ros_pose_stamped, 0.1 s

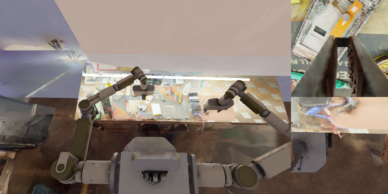R 385 -403 193, 1 -2 -100, 3 -100 2, 84. L 522 60 71, 0 1 -100, -4 100 1, 8. Camera 39 23 1314, 36 2 -93, 2 -100 -1
right_pose: {position: {x: 0.3850, y: -0.4033, z: 0.1927}, orientation: {x: 1.000, y: 0.014, z: 0.006, w: 0.010}}
right_gripper: {position: 0.0840}
left_pose: {position: {x: 0.5223, y: 0.0598, z: 0.0708}, orientation: {x: -0.021, y: 1.000, z: 0.003, w: 0.001}}
left_gripper: {position: 0.0084}

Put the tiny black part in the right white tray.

right_pose: {position: {x: 0.3852, y: -0.4035, z: 0.1927}, orientation: {x: 1.000, y: 0.013, z: 0.006, w: 0.010}}
left_pose: {position: {x: 0.5350, y: 0.0715, z: 0.0628}, orientation: {x: -0.026, y: 0.999, z: 0.014, w: 0.034}}
left_gripper: {position: 0.0038}
